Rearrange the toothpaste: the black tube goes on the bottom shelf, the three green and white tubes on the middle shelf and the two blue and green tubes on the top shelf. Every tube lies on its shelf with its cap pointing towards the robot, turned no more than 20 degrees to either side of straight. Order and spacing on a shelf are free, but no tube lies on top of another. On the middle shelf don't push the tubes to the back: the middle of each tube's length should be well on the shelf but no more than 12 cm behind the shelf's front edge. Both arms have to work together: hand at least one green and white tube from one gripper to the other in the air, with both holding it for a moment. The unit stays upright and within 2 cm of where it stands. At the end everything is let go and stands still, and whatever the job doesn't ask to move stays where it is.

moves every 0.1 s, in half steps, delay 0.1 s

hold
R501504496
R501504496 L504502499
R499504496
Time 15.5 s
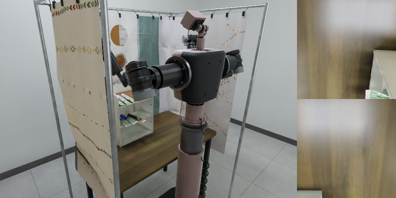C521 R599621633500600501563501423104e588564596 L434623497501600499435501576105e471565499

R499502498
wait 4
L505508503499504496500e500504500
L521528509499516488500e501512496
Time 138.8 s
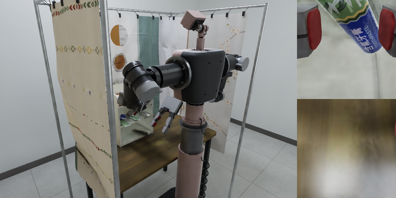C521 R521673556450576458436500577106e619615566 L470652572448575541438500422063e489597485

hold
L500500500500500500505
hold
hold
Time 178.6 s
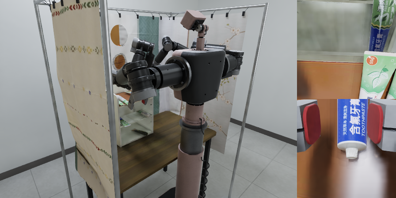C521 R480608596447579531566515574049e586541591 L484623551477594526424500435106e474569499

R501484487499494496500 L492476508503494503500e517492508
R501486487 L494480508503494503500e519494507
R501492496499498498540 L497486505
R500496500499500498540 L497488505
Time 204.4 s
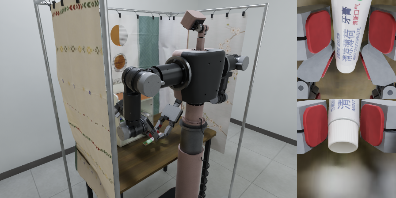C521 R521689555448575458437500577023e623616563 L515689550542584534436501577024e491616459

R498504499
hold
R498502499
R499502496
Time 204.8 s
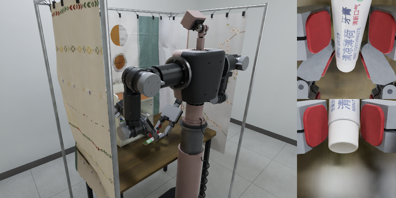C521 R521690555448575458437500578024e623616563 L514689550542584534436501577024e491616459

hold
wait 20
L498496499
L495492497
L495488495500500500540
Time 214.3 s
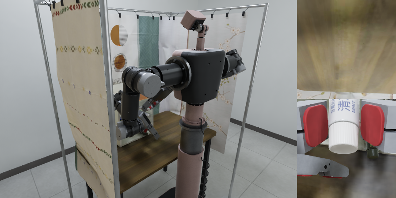C521 R497640568441575531562517576024e590583583 L508677545541584535435500576106e486616459

R486522508 L495494497498492501500
R486522510 L497494497498494501500
R486524510 L497496497499494502500
R486524508 L496496499499492502500
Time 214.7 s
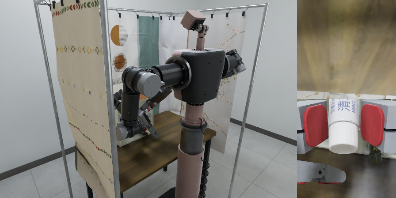C521 R493644570441575531562518576024e591584583 L507676545539585536431501573106e487616458

R486524508 L496494499498492501500
R491516505 L498496499
R493516504 L497494497498492501500
R488520508 L495492495496488501500
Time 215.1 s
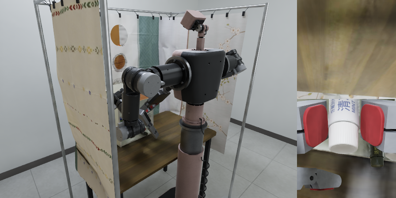C521 R491648571441575531562517576024e592585582 L506675544536586537428501569106e488616458

R486524508 L493490496497488503500
R488522508 L493490496497488503500
R491520506 L490488494497482503500
R491520506 L486482494495474504500
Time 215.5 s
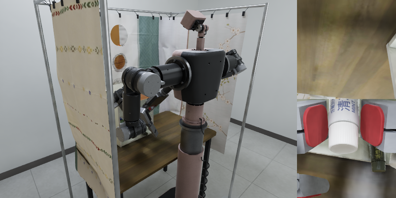C521 R488653573441575531562517576024e592586582 L503673543531587538420502561106e490617458

R495518504 L485480492493474504500
R499514502 L486480494493474504500
R500510500 L486480494495474504500e502498506
R500508500 L486480494495474504500e495496505
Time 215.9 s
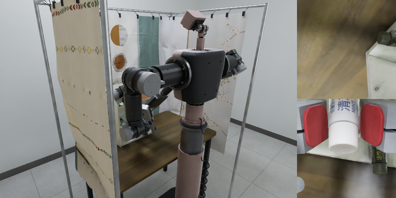C521 R487656574441575531562517576024e593587581 L501669541521590538410503543106e494616459

R500504500 L483482492493474504500
L486480494493474504500
R500500500500502500519 L486478494495474504500
R500498500500502500519 L486478494495474504500e495490518
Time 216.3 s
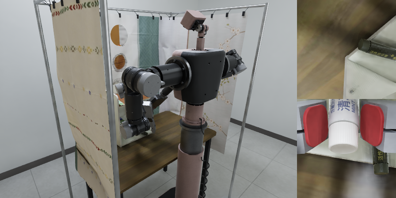C521 R487656574441575531562517576028e593587581 L497665539511593536403502524106e495615462

R500494500500500500506 L486480494495474504500e488490518
R500492500 L484480496497476505500
R504484499 L485478498501476504500
R509478495 L485478498505474503500
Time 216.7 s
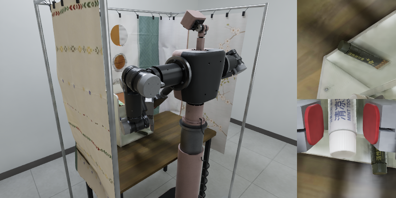C521 R487656574441575531563517576041e592587581 L494661538501594535400500504106e493613466

R509474494 L481480497505474503500e414486505
R509474494 L478480496505476503500
R510476491498500501500 L478480496505476505500
R509478489498498499500 L480480495505474505500
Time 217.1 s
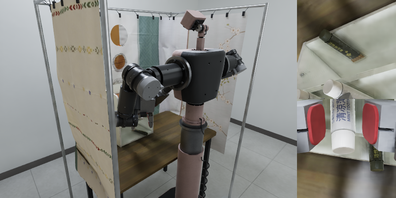C521 R489651572441575531562517576040e592585582 L491657537493592538402500482106e480610467

R509480489497496497500 L483478498507474502500
R509478487 L483478498507476502500e469474523
R510478485497498497500 L481480497505476503500
R510480483496496495500 L481480499505474503500
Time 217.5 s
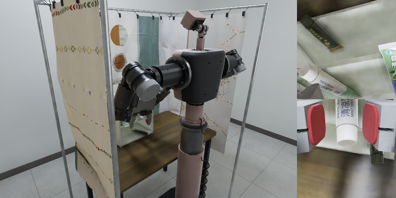C521 R492647570443577529561517577040e591584583 L487652536484591539407499463106e473605471

R504488491497498497540 L492484500504482501500
R499494498500500500540 L498492501502492501500e483484513
R500498500500500500540 L496496499e478482510
R500500500500500500526 L494496500501498502500
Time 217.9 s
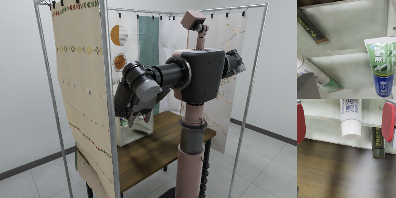C521 R493645568444578527560517578086e590582583 L485650536478589539412500452106e473602475

R500498500500500500510 L496496501502494501500
L498496501
L498496499502496499500e482482509
L498496499502494499500e478478512
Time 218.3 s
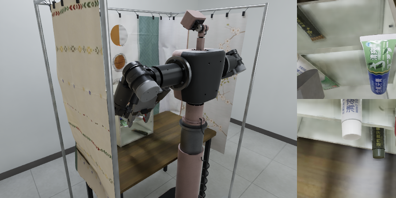C521 R493644568444578526560517578105e590582583 L484649535477589539414500450106e472601476

L494496500
L496496501500496500500
R500498500 L498496501
R500496500 Le486484510
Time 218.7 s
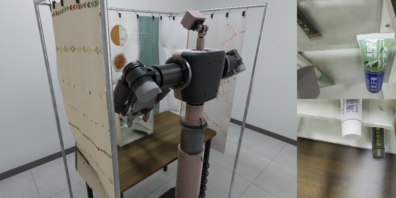C521 R493644568444578526560517578105e590582583 L483649535475589539415500447106e469598477

R500496500 Le481480507
hold
hold
hold
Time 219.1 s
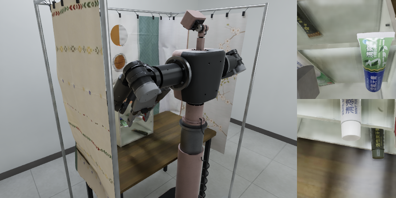C521 R493644569444578527561517578105e590582583 L483648535475589539416500446106e467596479

hold
hold
R506498498496502499500e503508497
R521498494486506495500e512528492
R541498499476510494500e523548485
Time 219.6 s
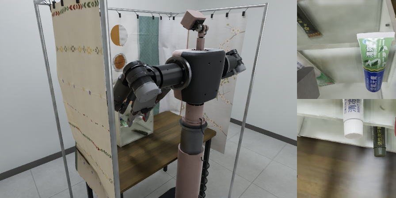C521 R494643567444579525561519577106e591584582 L483648535475589539416500446106e467596479

R560506521469518492500e535562482
R574520544468524488500e538562479
R576528550474522488500e534552480
R554524537483516492500e526534489
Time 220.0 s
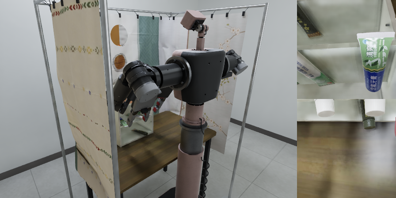C521 R507645573452587514571529564106e596594579 L483648535475589539416500446106e467596479

R523512516493508498500e511514495
R505504503
hold
hold
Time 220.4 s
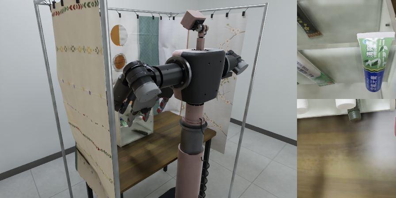C521 R512647576455589512575531558106e599598577 L483648535475589539416500446106e467596479

hold
Re500500500
R501502498499496498500e500500500
R502506493501490498500e501502498
R502510491501486498500e505506496
R503514489499484498500e506508498
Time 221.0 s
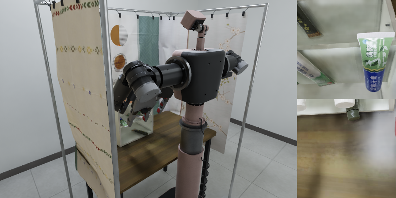C521 R512648576455589511573529562106e599598577 L483648535475589539416500446106e467596479

R504516484499480496500e508508498
R508520483501476496500e507508496
R507520481501474498500e509512495
R507522479501472498500e511512495
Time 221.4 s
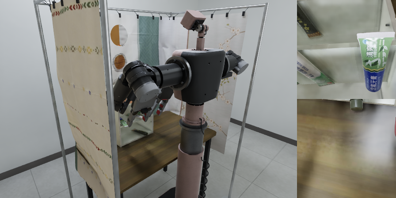C521 R513652572457590504562527574106e601600576 L483648535475589539416500446106e467596479

R506524478499468498500e511512493
R508524477500466500500e512514492
R508524477500466500500e514514492
R508524477501464502500e512512492
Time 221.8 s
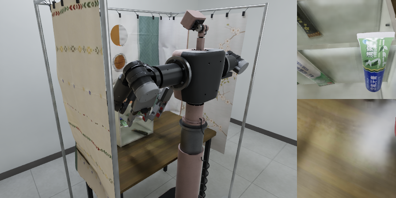C521 R514656568458590494542526587106e604603575 L483648535475589539416500446106e467596479

R508522477501464504500e514514492
R510524476502464506500e516514491
R508522477502464506500e516514491
R509522479502464508500e514514492
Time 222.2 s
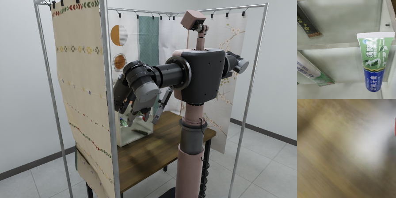C521 R516661563458589483515525596106e607606573 L483648535475589539416500446106e467596479

R507520481501464510500e518514491
R508520483501466512500e518514491
R508518485502466514500e518514491
R509518487504468514500e516512491
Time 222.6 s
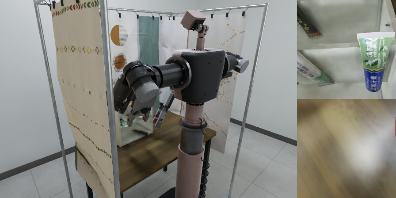C521 R517665558457586473486523596106e610609571 L483648535475589539416500446106e467596479

R507516488504470514500e514510492
R506516490504472514500e514510492
R507516494504474515500e516510491
R507514494504476515500e516510491
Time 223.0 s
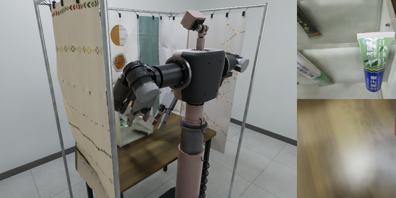C521 R518668556455582465462517591106e614611569 L483648535475589539416500446106e467596479

R507514496506478513500e514508492
R506512498506480513500e512508492
R506510498506482513500e513508494
R506510498505484511500e513506494
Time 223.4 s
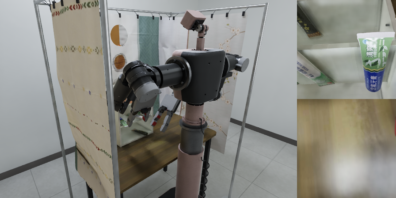C521 R519671555452579461446508583106e617613568 L483648535475589539416500446106e467596479

R504510501505486511500e511506495
R504508501503490510500e509504495
R504506501502492506500e507504496
R502504501503494503500e503502497
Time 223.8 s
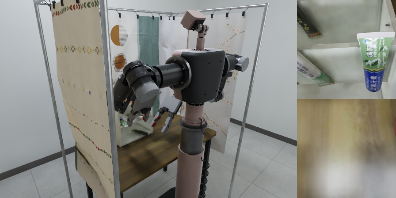C521 R520672555450576459437501578106e619614567 L483648535475589539416500446106e467596479

R501502502501496504500e503502497
Re502502499
hold
hold
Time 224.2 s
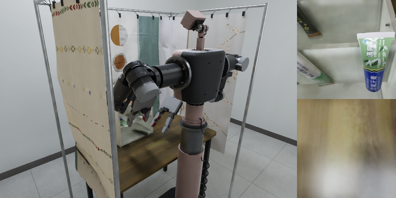C521 R521673556450576458435499576106e619615567 L483648535475589539416500446106e467596479

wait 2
L494502510503494503500
L487504520506490507500
L487504522506492507500
L487504522505492505500e495490505
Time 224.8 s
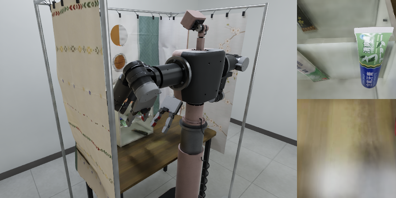C521 R521673556450576458435499576106e619615567 L481649538471587540418499442106e468596479

L486504525507490504500e494488508
L490500515505494505500
L492502515504496505500
L487502522505492505500
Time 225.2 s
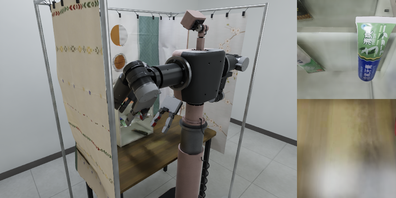C521 R521673556450576458435499576106e619615567 L479649542466584542422499438106e468595480

L486502525505490505500
L487504522505492505500
L487504522505492505500
L492504515503494503500
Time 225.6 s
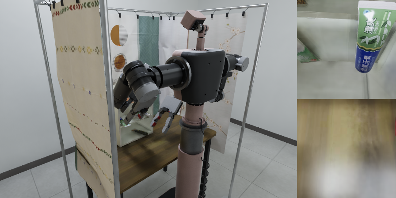C521 R521673556450576458435499576106e619615567 L476649547460581543426499433106e469595481

L492502515505494503500
L487502520505494505500e504494505
L485504523506492507500e506494507
L485502523506492507500
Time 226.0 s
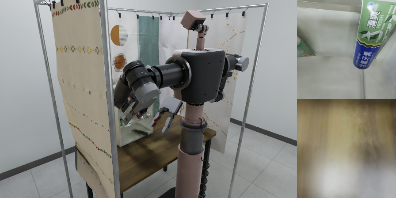C521 R521673556450576458435499576106e619615567 L473651551455578544430499429106e471595481

L490504517503494503500
L489504513502498501500
L487502514503500503500
L487502514
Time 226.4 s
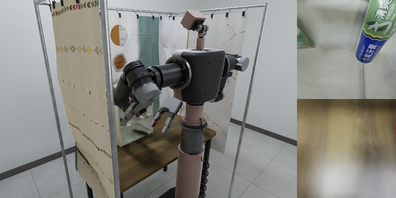C521 R521673556450576458435499576106e619615567 L471651555452575545432500427106e472595482

L489502511502498501500
L490502509
L492502508
L492502508501500502500
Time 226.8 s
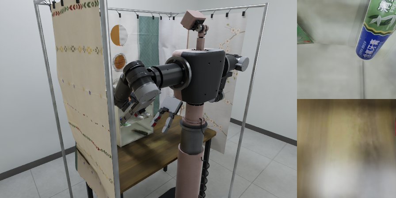C521 R521673556450576458435499576106e619615567 L469651557451574546432500426106e471595482

L492500508
L491500506
L493500506501500502500
L493502506
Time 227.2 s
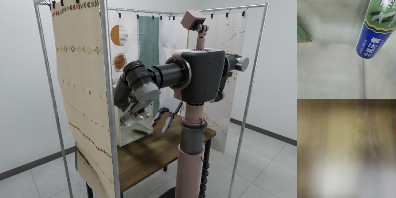C521 R521673556450576458435499576106e619615567 L467652559450574546433500426106e471595482

L495502505
L495500504
L497500503502500501500
L497500503
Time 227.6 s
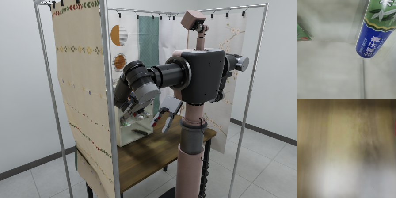C521 R521673556450576458435499576106e619615567 L466652560449573546433500426106e471595481

L497502503
L497502503
L497500503
L497500503
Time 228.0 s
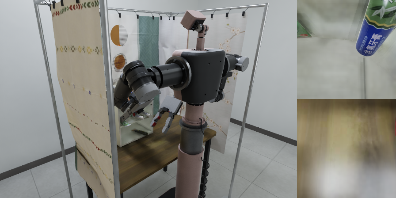C521 R521673556450576458435499576106e619615567 L466652561449572547433500426106e470595481

L497500503
L497500503
L497500503
L497500503
